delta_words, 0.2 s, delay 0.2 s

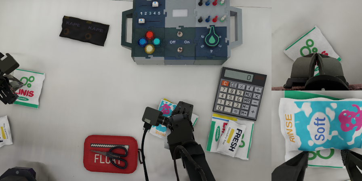R 40 823 -37, 0 100 1, 34 -1 94, 52. L -523 786 103, 15 98 10, 68 -3 -73, 0. Camera 860, -13 99 10, 99 13 0

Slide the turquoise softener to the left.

R left 62 down 3 away 27 tipaway 1 ccw 7 open 1 L right 0
